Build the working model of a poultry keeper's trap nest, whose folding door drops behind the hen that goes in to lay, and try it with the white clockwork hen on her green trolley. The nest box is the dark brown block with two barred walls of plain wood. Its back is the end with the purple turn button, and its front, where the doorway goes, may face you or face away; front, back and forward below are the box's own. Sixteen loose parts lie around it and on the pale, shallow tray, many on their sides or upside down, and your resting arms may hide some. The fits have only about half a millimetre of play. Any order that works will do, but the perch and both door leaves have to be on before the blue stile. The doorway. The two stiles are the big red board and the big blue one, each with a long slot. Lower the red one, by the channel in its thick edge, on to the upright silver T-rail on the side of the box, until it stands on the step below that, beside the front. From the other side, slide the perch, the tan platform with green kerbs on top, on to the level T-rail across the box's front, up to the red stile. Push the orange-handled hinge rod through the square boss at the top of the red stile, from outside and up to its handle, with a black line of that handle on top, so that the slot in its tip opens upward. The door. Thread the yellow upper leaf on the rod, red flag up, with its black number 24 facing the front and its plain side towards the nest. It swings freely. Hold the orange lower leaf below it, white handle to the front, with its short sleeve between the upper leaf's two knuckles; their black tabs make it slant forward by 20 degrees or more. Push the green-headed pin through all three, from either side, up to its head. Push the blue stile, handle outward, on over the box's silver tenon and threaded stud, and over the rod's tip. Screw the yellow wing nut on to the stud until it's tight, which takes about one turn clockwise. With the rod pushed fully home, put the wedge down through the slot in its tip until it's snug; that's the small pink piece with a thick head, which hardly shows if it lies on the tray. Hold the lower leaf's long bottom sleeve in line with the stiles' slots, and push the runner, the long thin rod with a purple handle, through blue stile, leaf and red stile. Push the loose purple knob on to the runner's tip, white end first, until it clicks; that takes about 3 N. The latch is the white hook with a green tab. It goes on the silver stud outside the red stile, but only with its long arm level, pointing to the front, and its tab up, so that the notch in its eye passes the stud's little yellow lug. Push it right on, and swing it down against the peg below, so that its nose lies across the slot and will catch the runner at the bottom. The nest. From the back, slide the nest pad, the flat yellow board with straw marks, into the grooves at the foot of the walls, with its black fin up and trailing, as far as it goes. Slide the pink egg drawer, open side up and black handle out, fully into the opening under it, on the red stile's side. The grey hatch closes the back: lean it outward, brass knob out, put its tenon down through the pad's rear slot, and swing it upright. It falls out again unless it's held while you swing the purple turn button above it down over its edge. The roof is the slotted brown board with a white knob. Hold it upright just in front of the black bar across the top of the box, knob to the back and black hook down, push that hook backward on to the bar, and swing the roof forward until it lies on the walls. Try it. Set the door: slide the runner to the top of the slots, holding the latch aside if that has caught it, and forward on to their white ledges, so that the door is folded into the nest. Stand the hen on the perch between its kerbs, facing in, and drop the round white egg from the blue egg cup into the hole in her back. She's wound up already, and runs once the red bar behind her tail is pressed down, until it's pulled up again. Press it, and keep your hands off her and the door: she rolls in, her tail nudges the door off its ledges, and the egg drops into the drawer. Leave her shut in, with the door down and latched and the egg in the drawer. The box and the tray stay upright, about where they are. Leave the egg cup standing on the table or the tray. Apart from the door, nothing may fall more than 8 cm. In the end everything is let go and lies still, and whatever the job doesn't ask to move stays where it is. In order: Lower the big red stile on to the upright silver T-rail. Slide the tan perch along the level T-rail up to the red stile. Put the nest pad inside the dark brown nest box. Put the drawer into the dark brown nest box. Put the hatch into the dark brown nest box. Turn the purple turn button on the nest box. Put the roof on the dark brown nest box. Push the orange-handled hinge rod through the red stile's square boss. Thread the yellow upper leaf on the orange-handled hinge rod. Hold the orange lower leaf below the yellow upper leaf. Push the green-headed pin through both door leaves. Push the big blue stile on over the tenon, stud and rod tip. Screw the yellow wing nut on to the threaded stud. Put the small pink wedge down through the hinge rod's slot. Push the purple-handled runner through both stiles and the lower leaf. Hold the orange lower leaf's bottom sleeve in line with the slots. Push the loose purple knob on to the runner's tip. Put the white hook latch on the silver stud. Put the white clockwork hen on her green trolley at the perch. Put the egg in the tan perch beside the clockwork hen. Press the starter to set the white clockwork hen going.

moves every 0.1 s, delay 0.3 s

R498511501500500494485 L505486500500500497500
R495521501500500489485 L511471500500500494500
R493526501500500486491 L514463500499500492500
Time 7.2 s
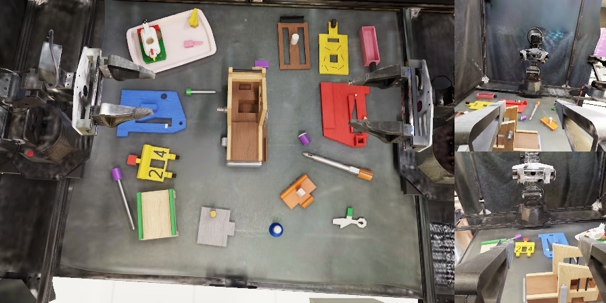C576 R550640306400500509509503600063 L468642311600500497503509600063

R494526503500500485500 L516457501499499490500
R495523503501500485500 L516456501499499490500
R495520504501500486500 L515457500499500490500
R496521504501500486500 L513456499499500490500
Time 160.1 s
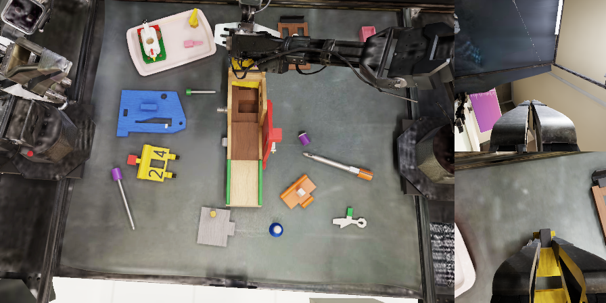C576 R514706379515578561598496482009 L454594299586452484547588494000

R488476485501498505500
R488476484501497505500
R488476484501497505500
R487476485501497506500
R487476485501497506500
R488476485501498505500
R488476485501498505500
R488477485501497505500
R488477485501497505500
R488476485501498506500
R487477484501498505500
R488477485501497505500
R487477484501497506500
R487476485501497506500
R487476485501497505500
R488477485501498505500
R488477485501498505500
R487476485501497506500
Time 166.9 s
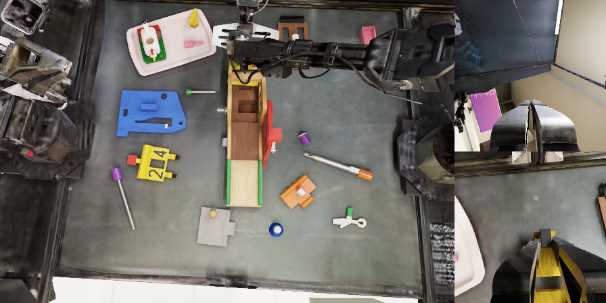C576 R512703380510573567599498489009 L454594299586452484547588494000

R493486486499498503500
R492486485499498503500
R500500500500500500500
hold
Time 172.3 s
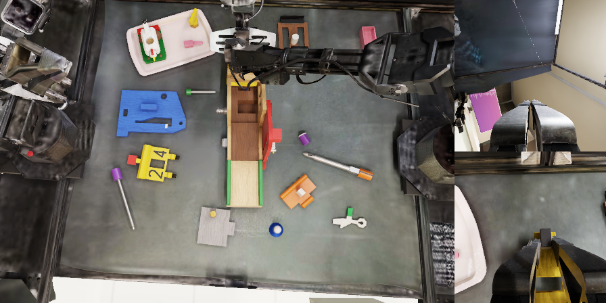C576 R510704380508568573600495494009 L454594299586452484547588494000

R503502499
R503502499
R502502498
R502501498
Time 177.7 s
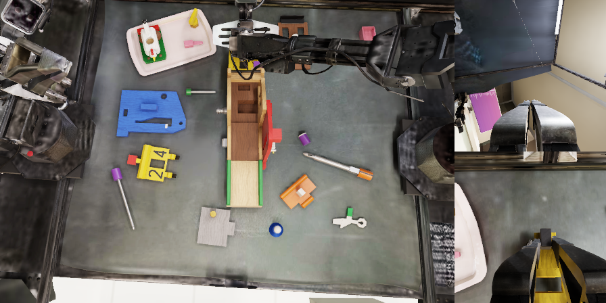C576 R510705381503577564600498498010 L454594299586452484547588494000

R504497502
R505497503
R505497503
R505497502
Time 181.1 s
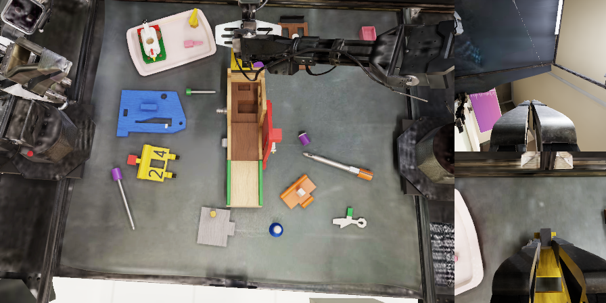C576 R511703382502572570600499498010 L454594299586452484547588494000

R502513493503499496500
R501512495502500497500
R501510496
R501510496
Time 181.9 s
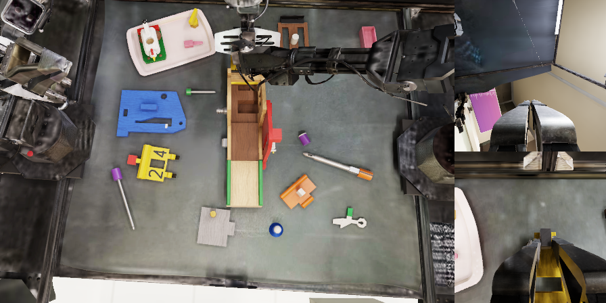C576 R511704381503567575600498498010 L454594299586452484547588494000

R501510496
R501510496
R501510496
R500508497
R500508497
R500507497
R500506497
R500506497
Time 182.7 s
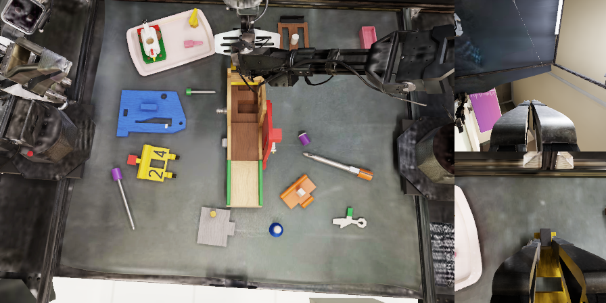C576 R511705381503567575600497499010 L454594299586452484547588494000

R500505498
R500503498
R500502498
hold
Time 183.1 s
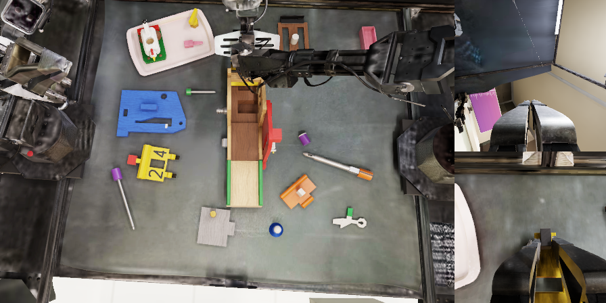C576 R511706380503567575600496499010 L454594299586452484547588494000

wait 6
R500500501498500500500
R500499503497500500500
R500499502495500501500
R498495503495500502500
R496493503495500502500
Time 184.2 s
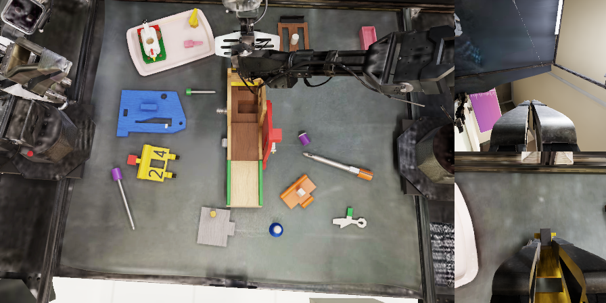C576 R512707380504567574600495499010 L454594299586452484547588494000

R496489504495500503500
R495489503495500503500
R495488504495500503500
R495485505495501504500
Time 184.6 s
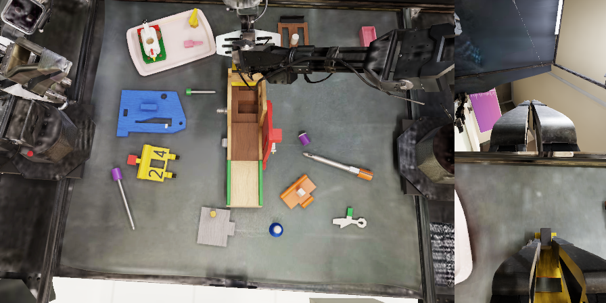C576 R512708380505572569600494499010 L454594299586452484547588494000

R495484505495501504500
R496485505495501504500
R496483506495501504500
R496483506497501504500
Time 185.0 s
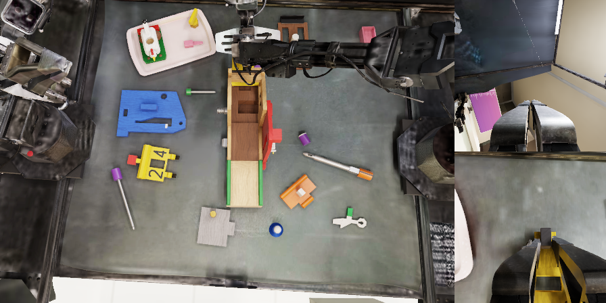C576 R512709380505577564600494500010 L454594299586452484547588494000

R496483506499501504500
R497483506501501504500
R496485506501501504500
R497485506501501504500
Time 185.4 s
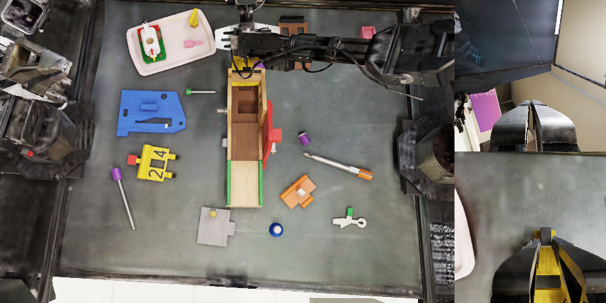C576 R512708380505580559600494500010 L454594299586452484547588494000

R497485506501501504500
R496484506501500504500
R497484506502500503500
R497484506501501503500
R497484506501501503500
R496484507502501504500
R496484506502500504500
R497485506502500503500
R497484506502500503500
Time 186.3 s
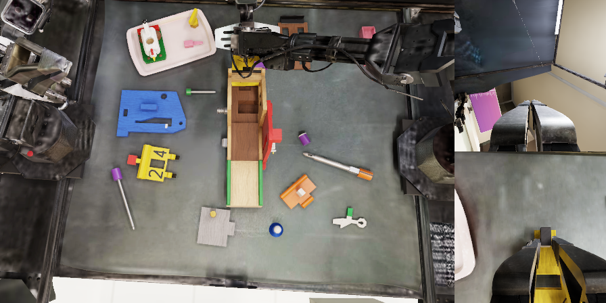C576 R512708380505581559600494500009 L454594299586452484547588494000

R497485506501500503500
R497485506501500503500
R497486505501500503500
R497484507502501504500
R497485506502500503500
R497484506502500503500
R497485506501500503500
R497484506502500504500
R497484506502501504500
R497485506501500503500
R497485505501500503500
R497485506501500503500
R497483506502500503500
R497480507502500503500
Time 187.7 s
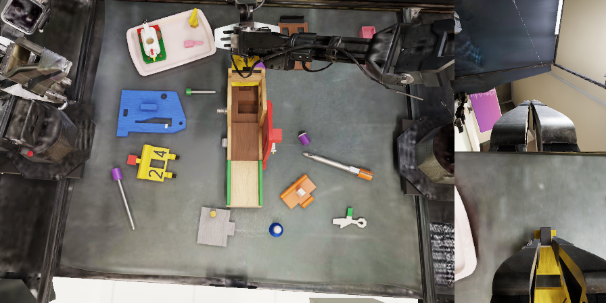C576 R511708380505581559600494500009 L454594299586452484547588494000

R496479507502500503500
R495477506502500504500
R494475507502500504500
R493475506502500505500
R494476506502500504500
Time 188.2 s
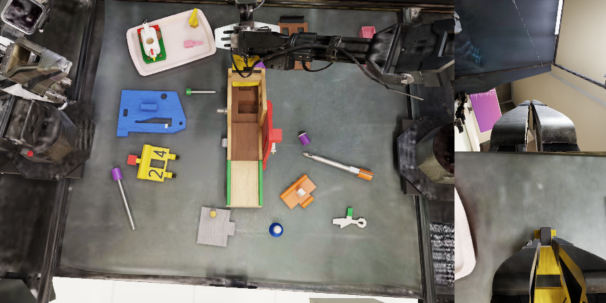C576 R512707380505580559600494500009 L454594299586452484547588494000

R493475505503500504500
R493477506503500504500
R494479506502500504500
R495481506502500504500
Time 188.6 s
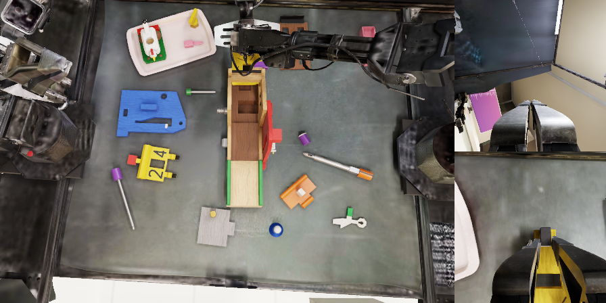C576 R511705380505580559600494500009 L454594299586452484547588494000

R495481507502500504500
R495481507502500504500
R495481507502500504500
R495481507502500504500
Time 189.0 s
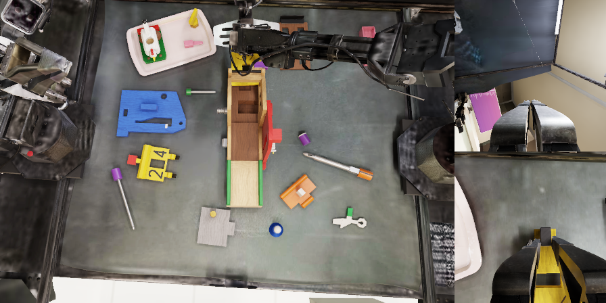C576 R511704380505580560600494500009 L454594299586452484547588494000

R496482506502500504500
R496482506502500504500
R496482506502500504500
R496482506502500504500
R496483506502500504500
R496483506502500503500
R496483506502500504500
R496483506502500504500
R496483506502500504500
R497483506502500503500
R497484506502500503500
R497486505502500503500
R497488506
R497488505
R497487505
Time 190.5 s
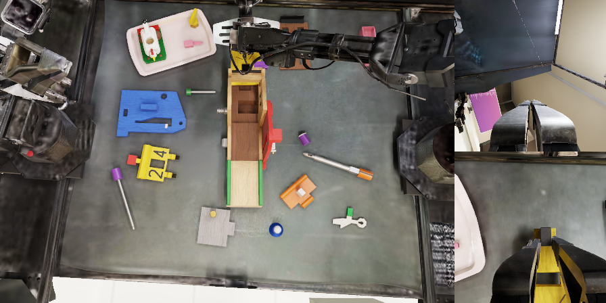C576 R510703380504580560600495500009 L454594299586452484547588494000

R497488505
R497487505
R498489506
R496489504
R496490504501499502500
R496491504
R495492504
R495493503
R495494503
R495495502
R494496502500499501500
R495497502
R496498501
R498500501
R498500500
R499501500
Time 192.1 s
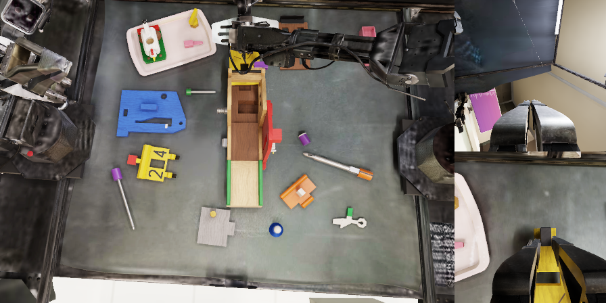C576 R509702380503580560600496501009 L454594299586452484547588494000

hold
R500502500
R500503499500499500500
R500503498
R501503497
R500501497499500500500
R499500495
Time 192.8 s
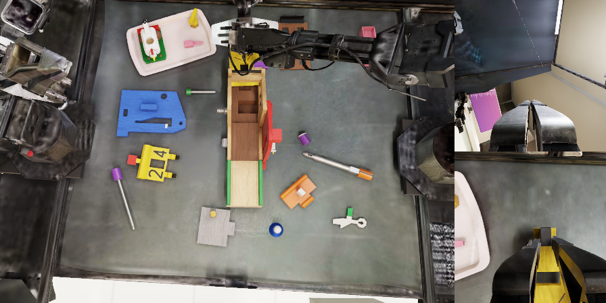C576 R509703380502579561600496502009 L454594299586452484547588494000

R499499495500501500500
R500500500500500500500
R500500500
hold
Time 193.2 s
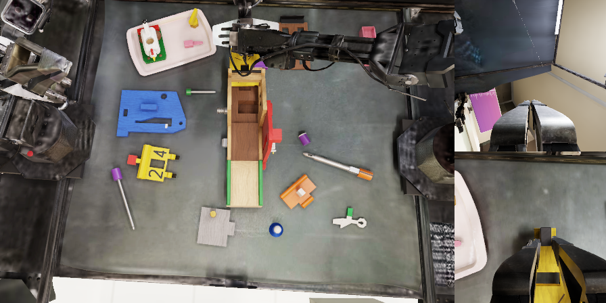C576 R510703380503579561600495501009 L454594299586452484547588494000

hold
hold
hold
R500500501
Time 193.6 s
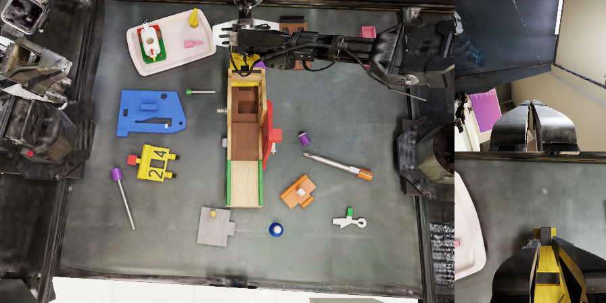C576 R510704380503579561600495501009 L454594299586452484547588494000

R500500502
R499499504
R499500505499500499500
R498499506
R499500507500500499500
R499501507
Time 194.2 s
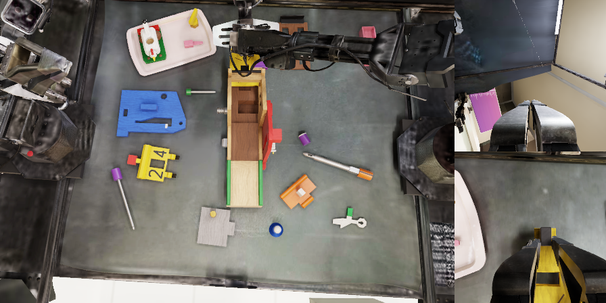C576 R510703380503580560600495502009 L454594299586452484547588494000

R498501505500499499500
R497501504
R497501505500499500500
R497502504500499499500
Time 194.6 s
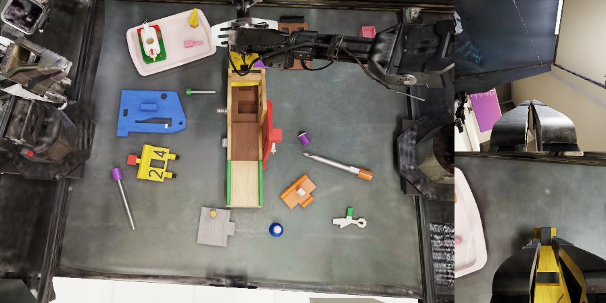C576 R509703380503580560600493504009 L454594299586452484547588494000

R497501504500499499500
R498500503
R498500501
R498499500
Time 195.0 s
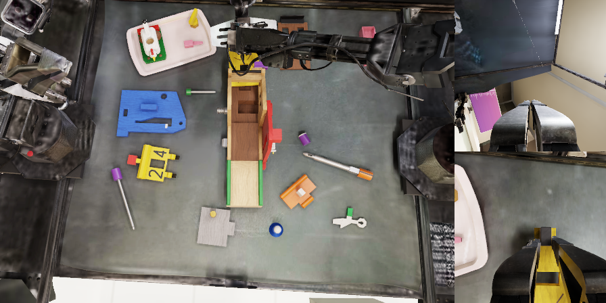C576 R509703380503580560599492506009 L454594299586452484547588494000

R499499500
R499499499
R499499497
R499499498
R499499497
R499499498
R499498498
R499498498
R499498498
R499498498
R499498498
R499498498
R499498498
R499498498
R499498498
R498498498
R498498498
R498498498
R498498499
R498498499
R498498499
R498498499
R498498499
R499498499
R498499499
R499498500
hold
R499498499
R500500500501500501506
hold
R500499501
R501499502
R501499503500500501500
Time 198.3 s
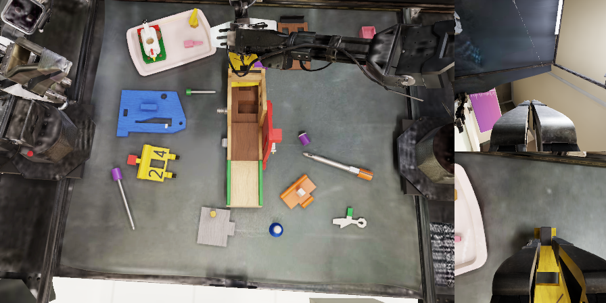C576 R509704380503579561599492506009 L454594299586452484547588494000

R502499503
R502500503500501502500
R502499505
R502500505
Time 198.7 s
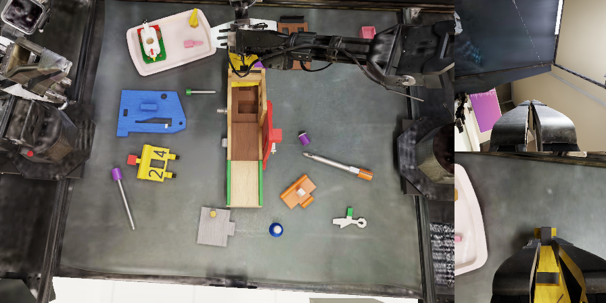C576 R509704380503579561599492506009 L454594299586452484547588494000

R503499505
R502499504
R502499504
R502499504
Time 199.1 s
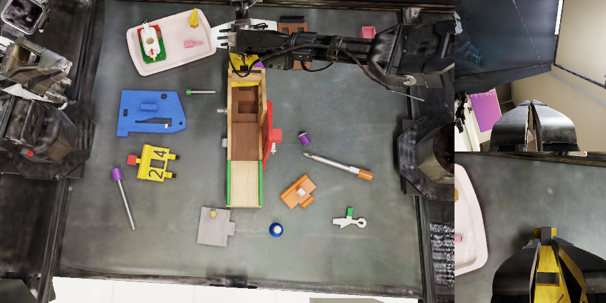C576 R509704380502580561600493506009 L454594299586452484547588494000

R502498504
R502500504
R502499504
R502499504
R502499504
R502499504
R502498504
R502499504
R503500505
R502499504
R502498504
R502499504
R502499504
R502499504
R502498503
R501499502
R501497503
R501498503
R501498503
R501498503
R502498502501499500500
R503498503502499500500
R504499502
R503499500
R503499499
R503500499502499499500
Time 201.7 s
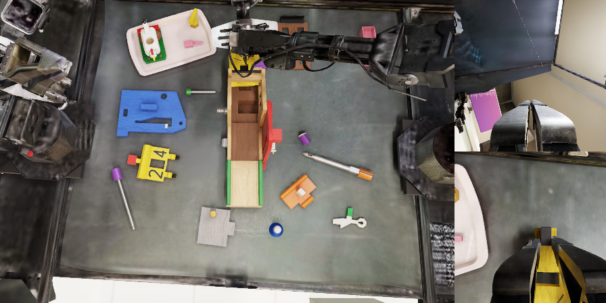C576 R509704380501579561600494506009 L454594299586452484547588494000

R502500498
R501500497
R501500496
R501501496
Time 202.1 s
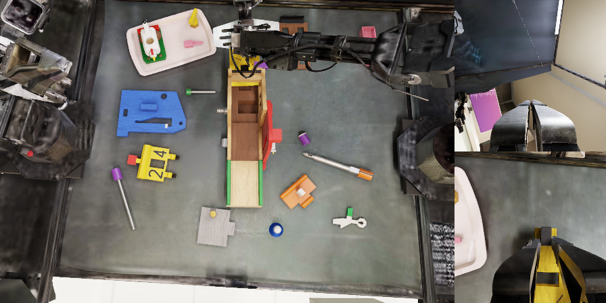C576 R510703380500578562600495506009 L454594299586452484547588494000

R500501497
R500501497
R500501497
R500501497
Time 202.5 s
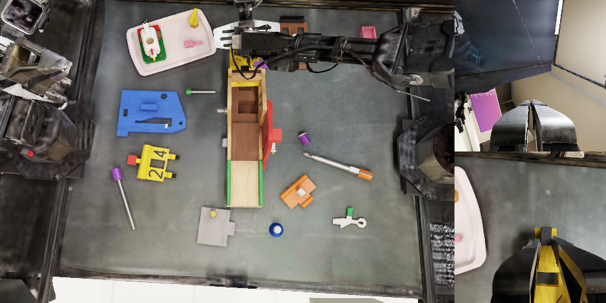C576 R510703379500578562600495506009 L454594299586452484547588494000

R500501497
R500501497
R500501497
R500501497
R500501497
R500501497
R500501497
R500501497
R500501497
R500501498
R500501497
R500501497
R500502497
R500502497
R500500497
R500500498
R500501497
R499502497
R500502497
R499501497
R499502497
R500502499
R501502500
R500502502
R501502503500500499500
R502502505
R502503506
R501503507500501499500
R503504508
R503505510
R502505510499502499500
R503505508
R503505505
R501505501501501499500
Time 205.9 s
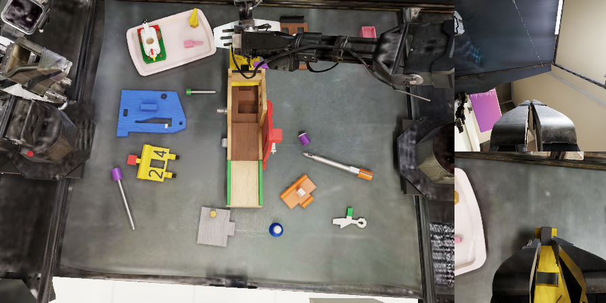C576 R510703380500578563600495506009 L454594299586452484547588494000

R500505500
R500505499
R501505496
R501504497
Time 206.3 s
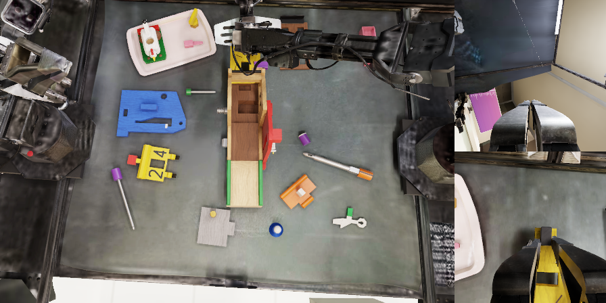C576 R510702381501578563600495504009 L454594299586452484547588494000

R501505498
R500504498
R501504499
R501504499
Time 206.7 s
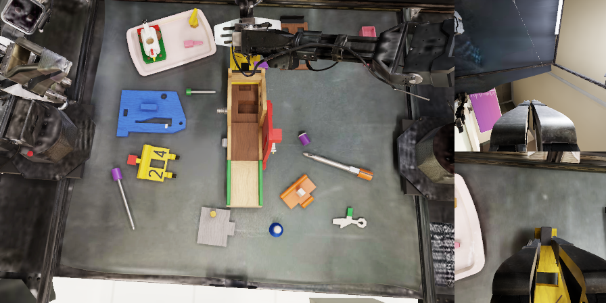C576 R510702381501578563600495504009 L454594299586452484547588494000

R500503499
R500503499
R500503499
R500503499
R500503499
R500503500
R500503500
R500504500
R500504500
R500504501
R501504500
R500503500
R500504500
R500504500
R500504500
R500503500
R500504500
R500504500
R501504501
R500503499
R500503500
R500502500
hold
R500502500500500500509
R500503499
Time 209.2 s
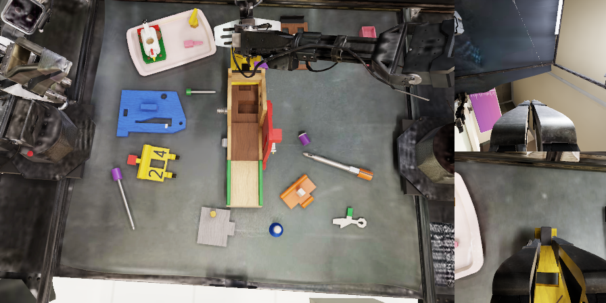C576 R511703380502578563600494504009 L454594299586452484547588494000

R500504498
R500505497
R500505495
R500504495
R500504494
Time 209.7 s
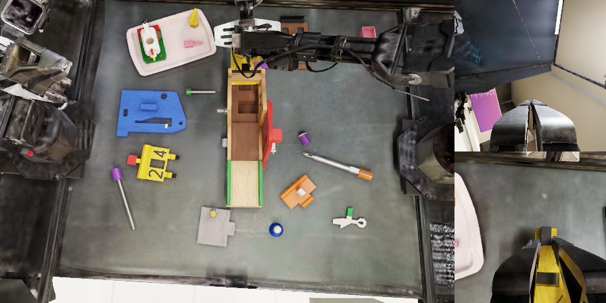C576 R511703380502577563600495504010 L454594299586452484547588494000

R500503495
R500502495
R500503493
R500503492
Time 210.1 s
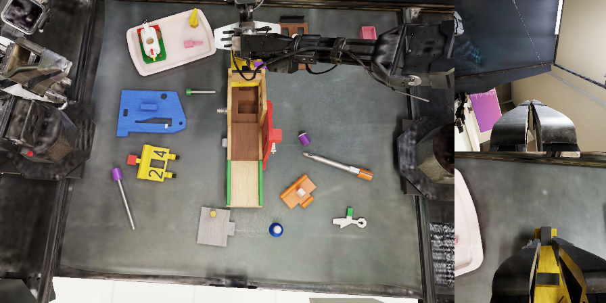C576 R511704379502577563600494504010 L454594299586452484547588494000

R499502491499500501500
R500500500500500500500
R500500500
hold
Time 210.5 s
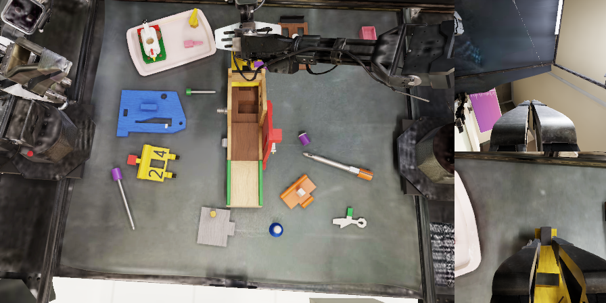C576 R511704379503577564600494503010 L454594299586452484547588494000

hold
R499500501
R498498503500498500500
R497498505
R497498506499498501500
R497497507
R497496508499498502500
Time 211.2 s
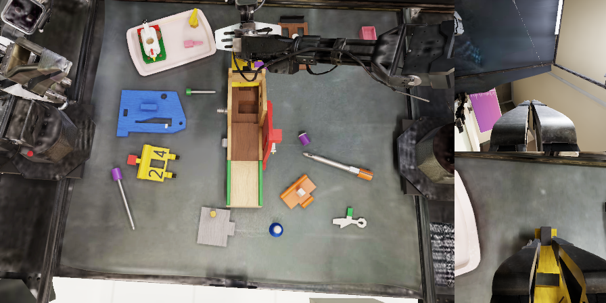C576 R511705379502577564600494505010 L454594299586452484547588494000

R497497508499498502500
R496497507500497502500
R495496505500496503500
R494495504500496503500
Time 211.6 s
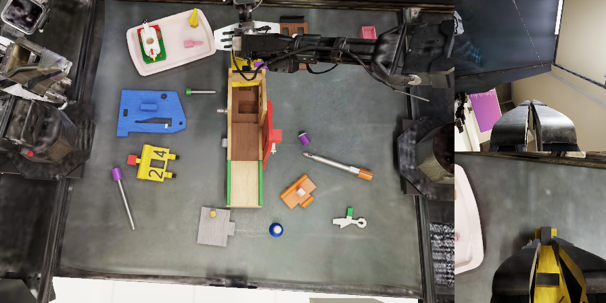C576 R510705380499578563599494509010 L454594299586452484547588494000

R497495504500496502500
R498494505500496502500
R500494503
R500492501
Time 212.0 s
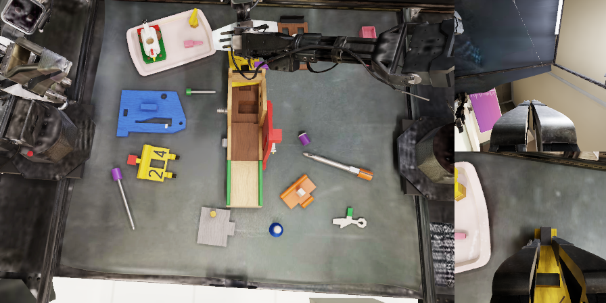C576 R507705380494578562599496514010 L454594299586452484547588494000

R501492500
R501491499
R500491498
R500491498
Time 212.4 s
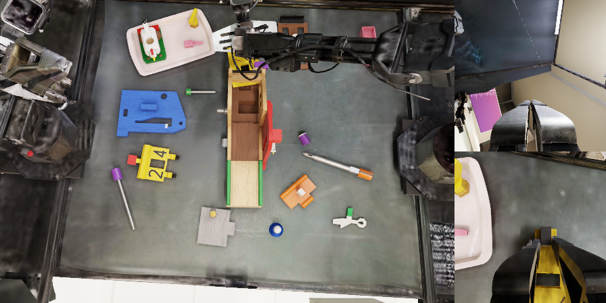C576 R507706380493578562599496517010 L454594299586452484547588494000

R500491496
R499491495
R498491495
R498490496
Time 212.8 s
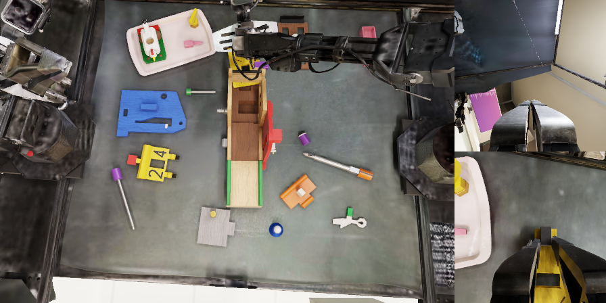C576 R507706379493578562599496516010 L454594299586452484547588494000

R499491498
R499491498
R499491499
R499491499
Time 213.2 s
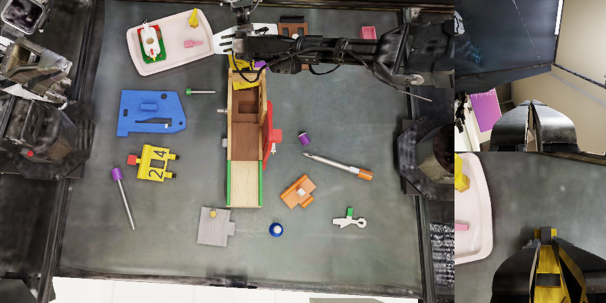C576 R507706378493578562599496516009 L454594299586452484547588494000

R499491499
R499492499
R499492499
R499492499
R499493499
R500496500
R500498500
